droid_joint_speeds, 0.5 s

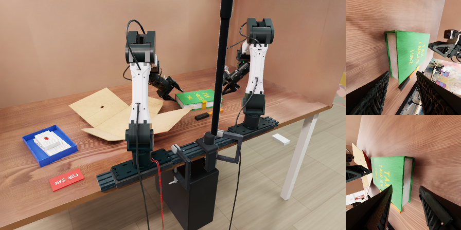R joints -35 110 66 -54 -43 -27, 311 -329 54, 31 62 -72, -9 -74 -67, 49. L joints -31 122 82 -29 44 -28, 341 -82 69, -11 -75 -66, -14 -64 75, 53. Camera -592 453 565, 76 -42 -49, -48 -88 0

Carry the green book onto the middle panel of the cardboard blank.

[0.00, 0.00, 0.00, -0.01, 0.00, 0.01, 0.43, -0.04, 0.08, 0.01, 0.08, -0.02, -0.04, 0.39]
